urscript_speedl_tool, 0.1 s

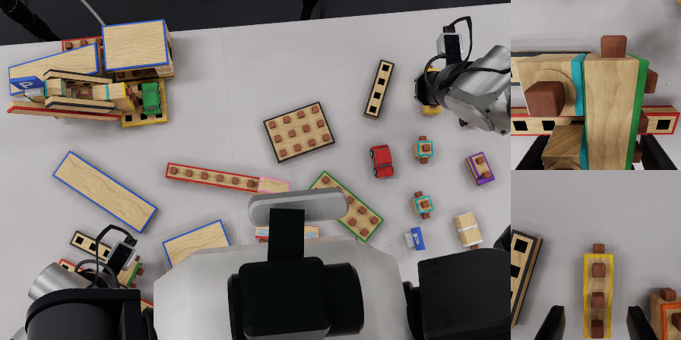R 370 1161 345, -1 96 27, 100 0 2, 53. L -282 1171 -63, 0 100 0, 90 0 -43, 75. Camera 1224, 0 99 15, 100 0 0

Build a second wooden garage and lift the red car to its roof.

speedl(in_tool([0.000, 0.000, 0.000, 0.00, 0.00, 0.00]), a=5) # right
rq_move(106) # right
speedl(in_tool([0.000, 0.000, 0.000, 0.00, 0.00, 0.00]), a=5) # left
rq_move(156) # left
